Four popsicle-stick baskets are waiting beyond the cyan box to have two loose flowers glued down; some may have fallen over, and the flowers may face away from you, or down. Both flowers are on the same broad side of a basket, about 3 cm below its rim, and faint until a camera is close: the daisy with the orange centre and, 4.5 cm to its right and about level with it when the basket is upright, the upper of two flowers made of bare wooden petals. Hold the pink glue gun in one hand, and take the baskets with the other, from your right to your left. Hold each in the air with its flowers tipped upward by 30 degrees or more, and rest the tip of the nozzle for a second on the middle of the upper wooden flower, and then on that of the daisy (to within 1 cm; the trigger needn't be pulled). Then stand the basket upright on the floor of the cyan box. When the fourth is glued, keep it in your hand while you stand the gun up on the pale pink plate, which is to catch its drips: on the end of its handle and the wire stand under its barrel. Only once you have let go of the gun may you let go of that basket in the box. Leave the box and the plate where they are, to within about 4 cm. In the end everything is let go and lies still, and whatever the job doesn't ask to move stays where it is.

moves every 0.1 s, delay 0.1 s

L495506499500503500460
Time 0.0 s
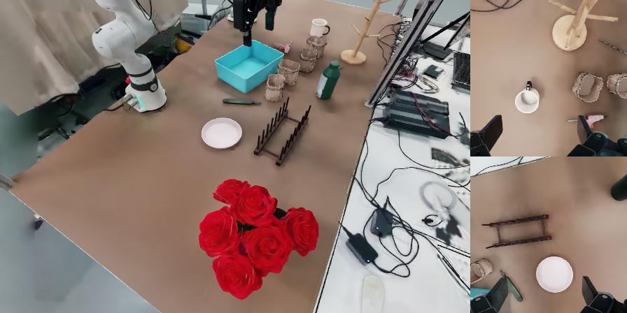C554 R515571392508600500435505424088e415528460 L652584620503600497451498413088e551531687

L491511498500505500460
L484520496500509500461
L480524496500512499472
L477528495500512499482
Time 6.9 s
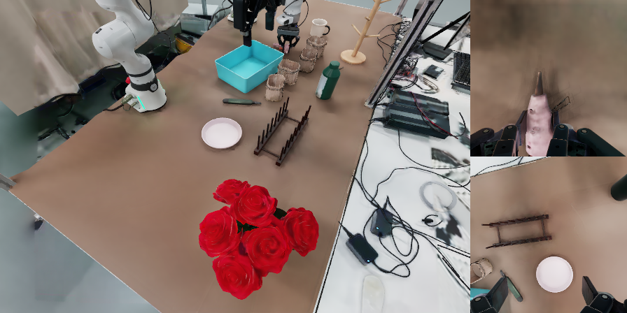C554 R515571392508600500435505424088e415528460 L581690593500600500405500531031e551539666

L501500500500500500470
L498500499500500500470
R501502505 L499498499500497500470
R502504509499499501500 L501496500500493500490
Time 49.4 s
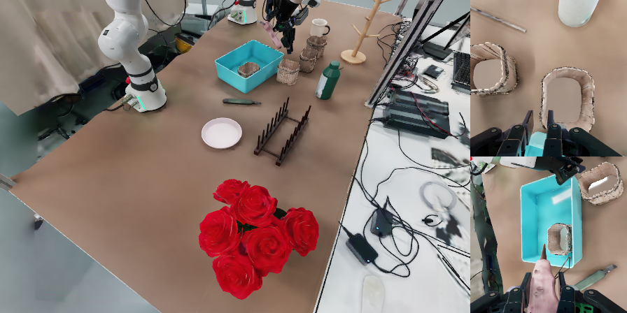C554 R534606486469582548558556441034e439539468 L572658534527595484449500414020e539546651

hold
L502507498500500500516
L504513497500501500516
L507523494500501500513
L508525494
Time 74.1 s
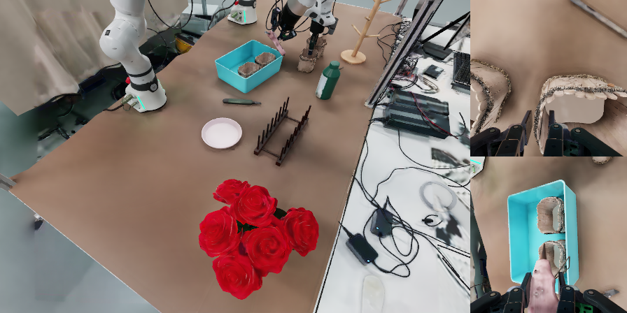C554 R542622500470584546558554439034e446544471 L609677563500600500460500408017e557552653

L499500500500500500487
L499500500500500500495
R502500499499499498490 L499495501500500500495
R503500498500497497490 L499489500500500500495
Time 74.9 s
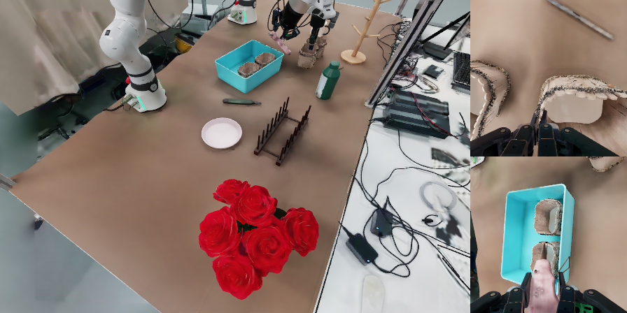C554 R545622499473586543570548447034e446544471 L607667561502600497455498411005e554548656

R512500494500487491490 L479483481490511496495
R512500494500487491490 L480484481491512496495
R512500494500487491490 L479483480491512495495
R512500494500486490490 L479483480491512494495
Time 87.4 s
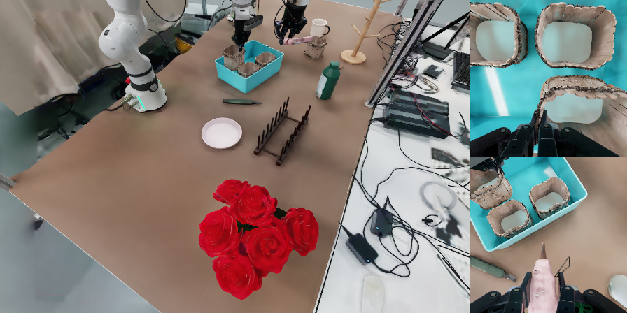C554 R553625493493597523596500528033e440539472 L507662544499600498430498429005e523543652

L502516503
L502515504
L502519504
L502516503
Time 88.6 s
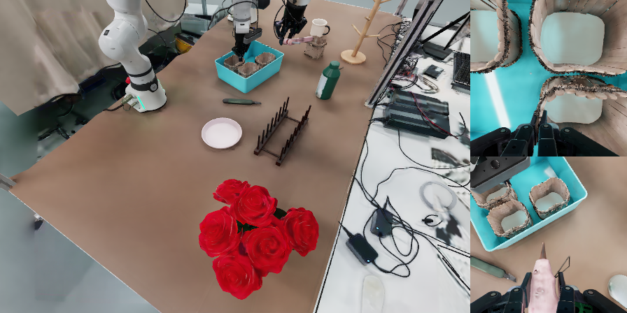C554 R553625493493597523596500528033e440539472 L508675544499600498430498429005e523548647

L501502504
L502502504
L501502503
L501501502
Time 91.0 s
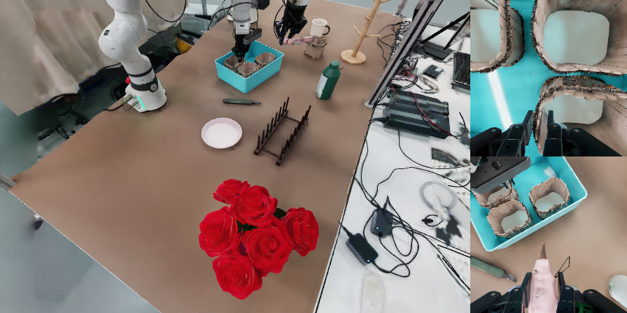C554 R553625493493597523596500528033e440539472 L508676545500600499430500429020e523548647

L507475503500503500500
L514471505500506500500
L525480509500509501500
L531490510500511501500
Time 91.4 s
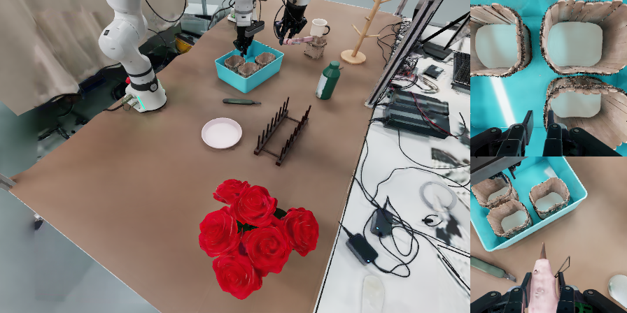C554 R553625493493597523596500528033e440539472 L513666545501600499425500433020e524545651

L527497509500510501500
L524497507500510500500
L524497509500511500500
L531498510500511500500
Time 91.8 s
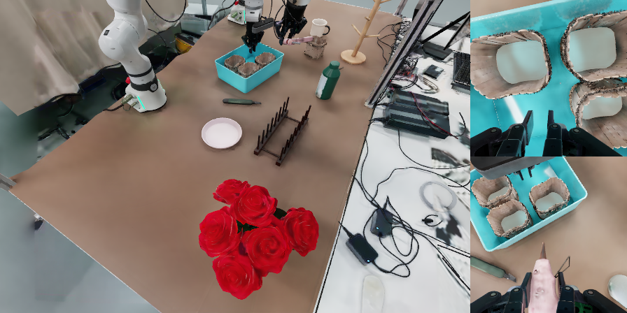C554 R553625493493597523596500528033e440539472 L524664549501600499416501446020e529542655

L535498510500512500500
L529498508500511500500
L527498509500511500500
L530498509500513501500
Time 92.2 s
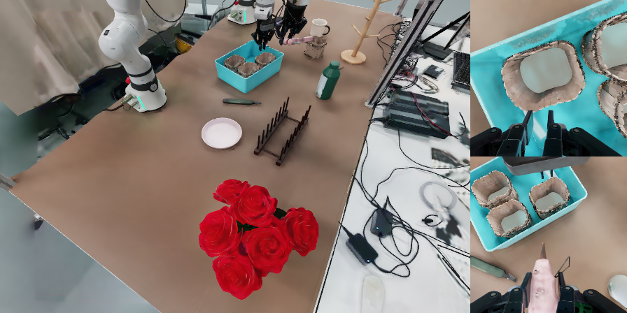C554 R553625493493597523596500528033e440539472 L538663552501600500408501461020e533540657

L531498509499511501500
L530498508499511501500
L528498509500512500500
L528498509500511500500
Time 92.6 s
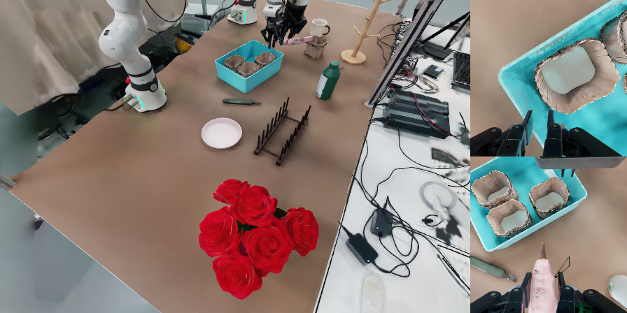C554 R553625493493597523596500528033e440539472 L552662555501600499402501478020e537539660

L531498509500511500500
L531498509500512500500
L529498508500511500500
L529498509500511501500
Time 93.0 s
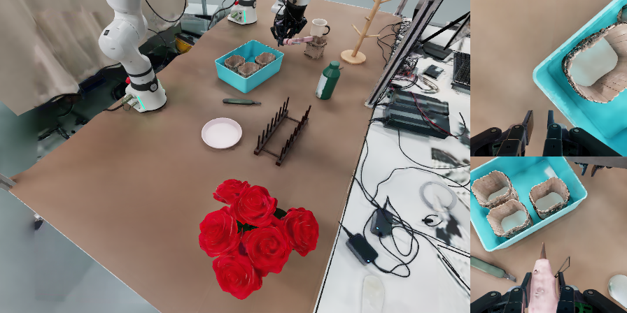C554 R553625493493597523596500528033e440539472 L565661559501600500400501495020e541538662

L530498509500513501500
L530497508500511501500
L529498507500511501500
L529498507500512501500
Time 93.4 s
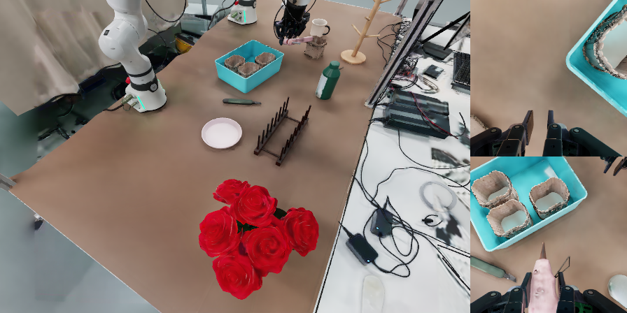C554 R553625493493597523596500528033e440539472 L578660563501600500401501512020e545538664

L529499507500511500500
L530498508500511500500
L530498507500513500500
L530499507500511501500
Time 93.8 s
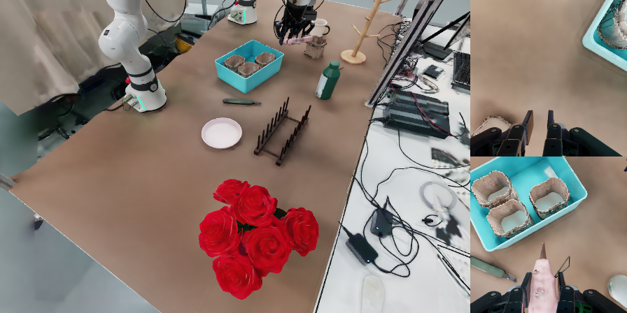C554 R553625493493597523596500528033e440539472 L591659566501600500404501529020e549539665

L531499508500511501500
L529499507500512501500
L529498507500511501500
L531498508500511501500
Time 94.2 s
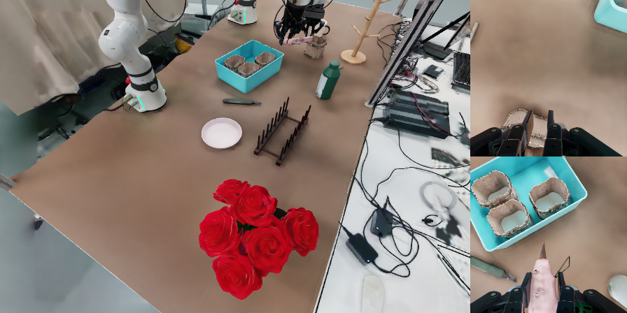C554 R553625493493597523596500528033e440539472 L604659569501600500411501545020e554541665

L531499507500512500500
L529498507500512500500
L526499506500511501500
L523499505500509501500
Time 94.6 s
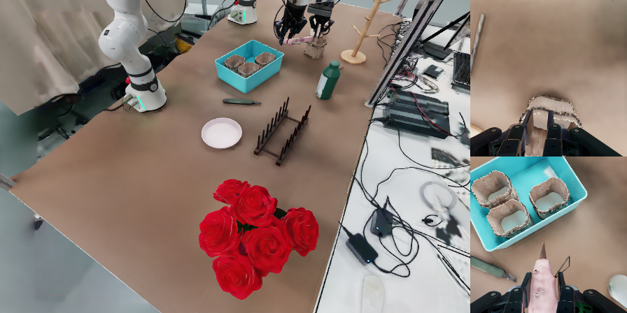C554 R553625493493597523596500528033e440539472 L617658572500600500420500560020e559543666

L521499504500507501500
L510499502500504500500
L507499501500503500500
L508499502500504500500
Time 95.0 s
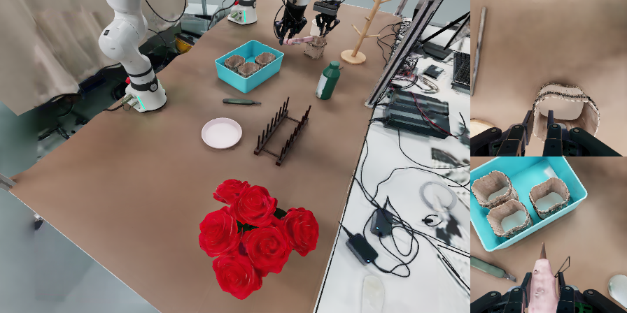C554 R553625493493597523596500528033e440539472 L624658574500600500425500566020e562545666

L512499503499504500500
L508500502499503500500
L504501500500503501500
L504500500
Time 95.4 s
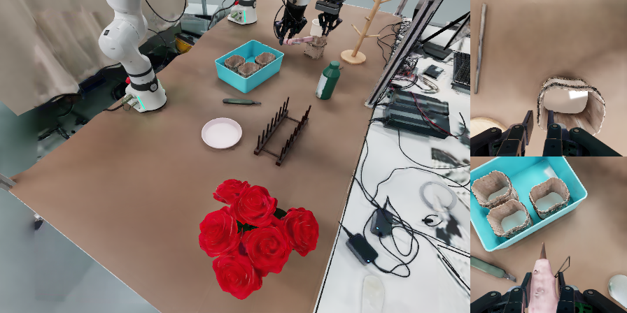C554 R553625493493597523596500528033e440539472 L628657575500600500429500570020e563546667

L508500502500502500500
L508500502499503500500
L506500501499503500500
L504500500
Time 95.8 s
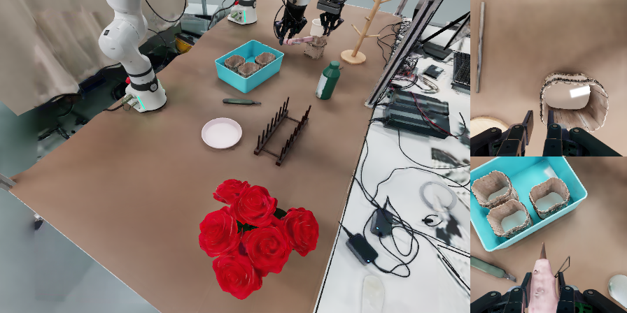C554 R553625493493597523596500528033e440539472 L631657576500600500431500572020e564546666

hold
hold
hold
hold
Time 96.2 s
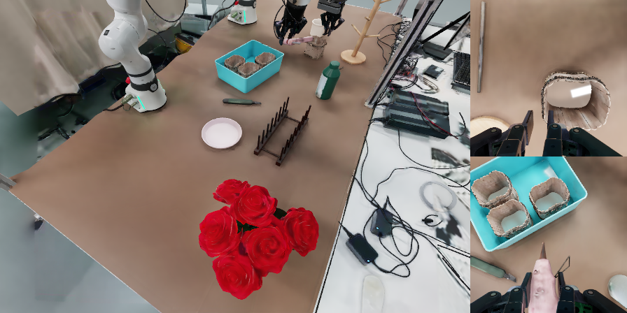C554 R553625493493597523596500528033e440539472 L631657576500600500432500573020e565547667

hold
hold
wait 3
L499507500500500500516
L499514501500500500516
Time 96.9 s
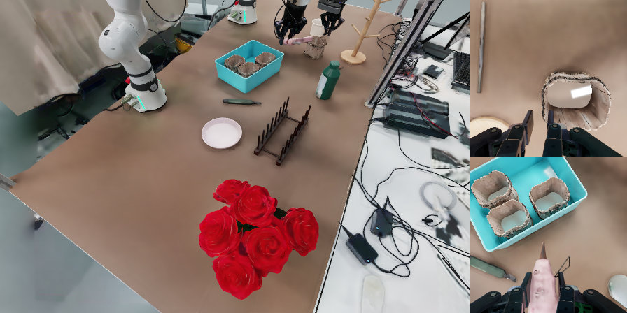C554 R553625493493597523596500528033e440539472 L631657576500600499432500573022e565547667

L499524501500500500512
L501526501
L501518501
L501514501
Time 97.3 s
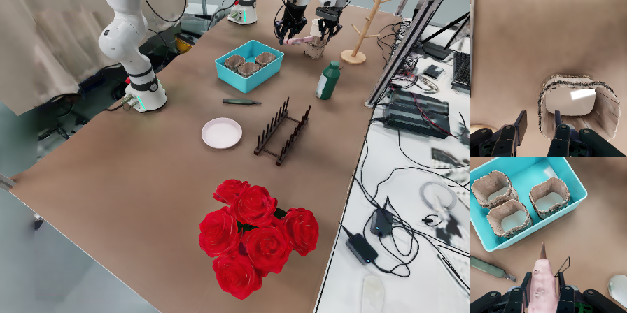C554 R553625493493597523596500528033e440539472 L631667576499600499432500573036e567550665

L500511502
L501514501
L501512500
L501508501
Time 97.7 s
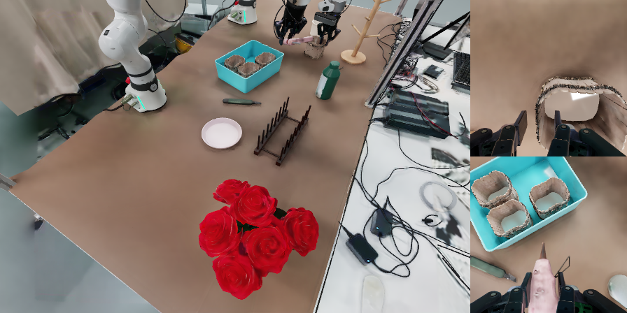C554 R553625493493597523596500528033e440539472 L631672576499600499432500573036e569551664

L501506501
L501505501
L501506500
L501507500
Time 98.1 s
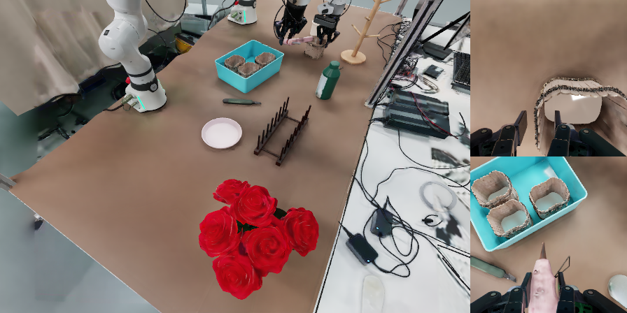C554 R553625493493597523596500528033e440539472 L631675576499600499432500573036e569553663

L501507501
L501504501
hold
hold
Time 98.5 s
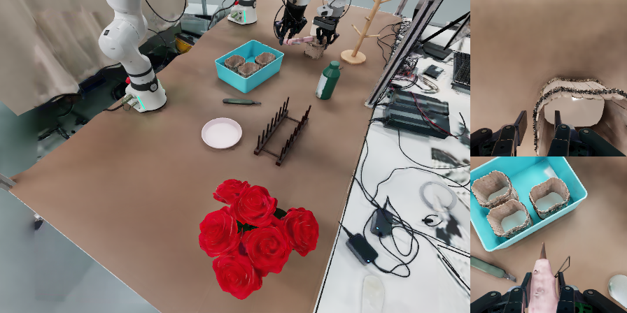C554 R553625493493597523596500528033e440539472 L631677576499600499432500573036e570554663

hold
hold
hold
L500499500501500500464
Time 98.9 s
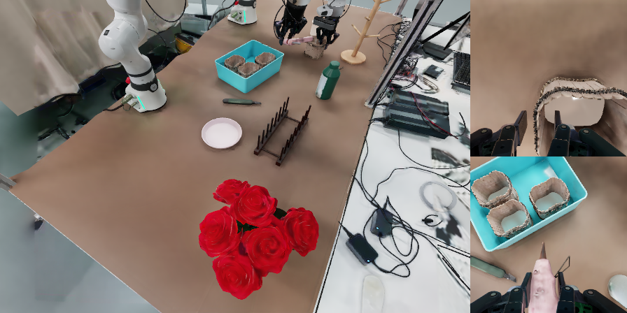C554 R553625493493597523596500528033e440539472 L631677576499600499432500573036e570553663

L500499500501500500464
L500499500500500500468
L501501500500500500478
L500501500500500500488
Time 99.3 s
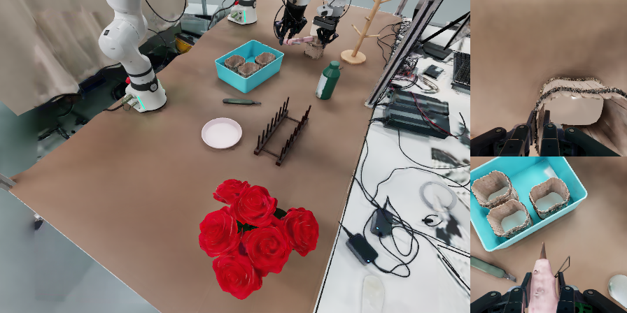C554 R553625493493597523596500528033e440539472 L631676576500600500432500573008e570553663

hold
L500493500
L500485500
L499471500
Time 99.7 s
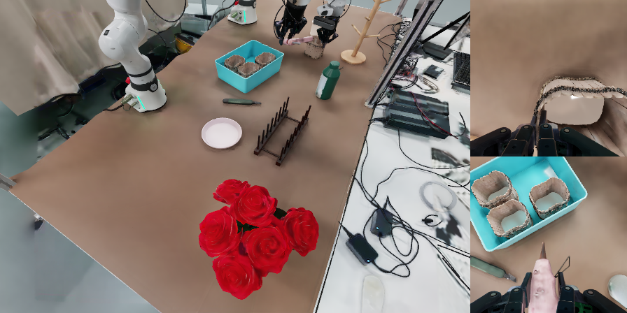C554 R553625493493597523596500528033e440539472 L631675576500600500432500573004e569553663

L498464500
L499467500
L495470499500501500496
L491470497499503499496
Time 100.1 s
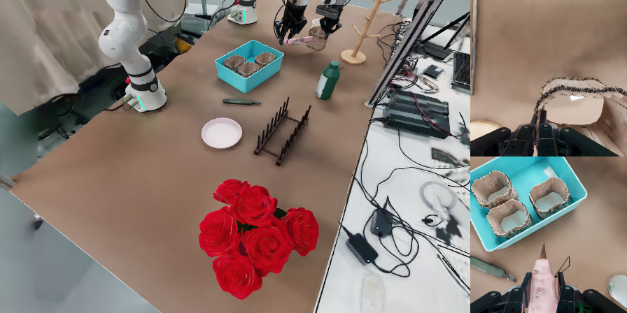C554 R553625493493597523596500528033e440539472 L631662576500600500432500573004e566548666

L489471497499503499496
L481480495499505498496
L473489490498509497496
L467491487497510495496
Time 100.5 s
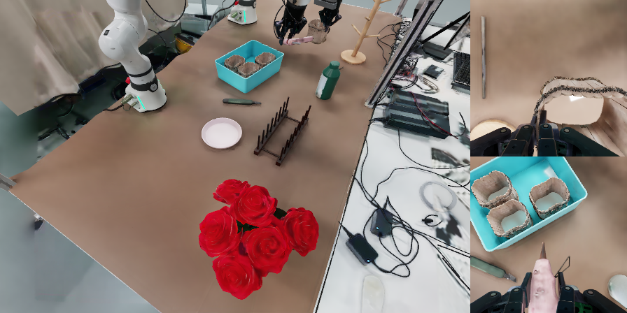C554 R553625493493597523596500528033e440539472 L625652574503600498438503578004e560542669

L469490490498509494496
L470493491498509494496
L470497489498509494496
L470496489498509494496
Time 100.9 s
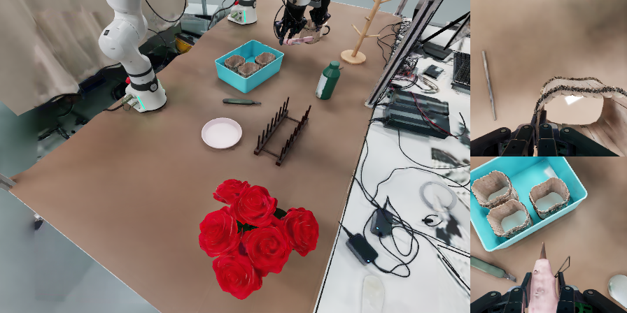C554 R553625493493597523596500528033e440539472 L611648568510599494450510586004e553537671

L470494490499510494496
L470494489499509494496
R501500503500498500490 L470495489499509494496
R501499505500497499490 L471495489499509493496
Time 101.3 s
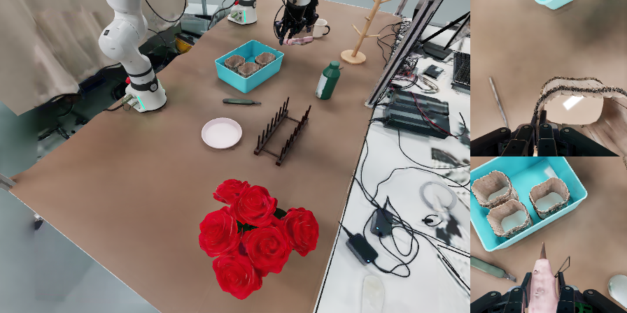C554 R554625494493597524596500528033e440539472 L598646563517598490465516592004e547534672

R501499506499497500490 L471495490499509494496
R500499506499495500490 L473495490500508494496
R501499509499494500490 L476495491500507494496
R502498513499493500490 L474495489500508494496
